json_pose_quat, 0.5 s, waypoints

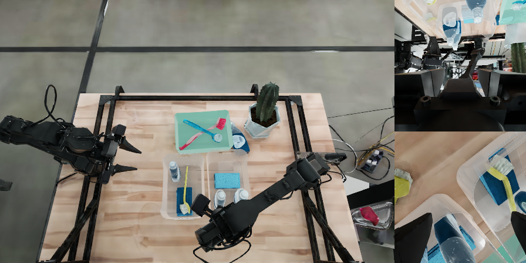R -192 -33 148, 24 27 -93, 48 81 35, 69. L -49 212 294, -12 -87 -47, 99 -15 3, 49. Camera -297 13 1043, 42 0 -91, 0 -100 0
{"right": {"position": [-0.192, -0.033, 0.148], "rotation": [0.079, 0.266, 0.947, 0.163], "gripper": 0.069}, "left": {"position": [-0.049, 0.212, 0.294], "rotation": [0.345, 0.654, 0.554, -0.383], "gripper": 0.049}}

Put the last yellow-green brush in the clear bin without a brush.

{"right": {"position": [-0.230, -0.084, 0.063], "rotation": [0.175, 0.129, 0.972, 0.091], "gripper": 0.070}, "left": {"gripper": 0.050}}
